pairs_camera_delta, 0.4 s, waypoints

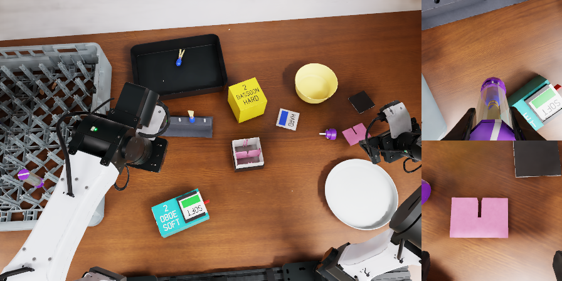R 436 -9 912, -21 -18 96, 90 -41 12, 92. L -131 27 750, 8 11 99, 96 25 -10, 26. Camera 915, -1 -36 -93

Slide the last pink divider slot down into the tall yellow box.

R: position x=-10 y=+9 z=+9 rotation rx=-1.8 ry=-1.7 rz=+0.7 grip=+1 | L: position x=+0 y=+0 z=+0 rotation rx=+0.1 ry=+0.0 rz=+0.0 grip=-26
